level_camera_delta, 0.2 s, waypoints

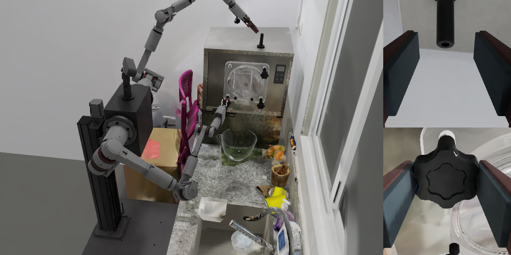R 204 1057 1793, 33 1 94, 2 -100 0, 40. L 344 663 1913, 71 70 4, -5 0 100, 39. Base. Head 24 24. Camera 1631, 0 56 83, 100 0 0

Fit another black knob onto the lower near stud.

R500500500500500500511 L502502499500500500501 B500500500 E499501
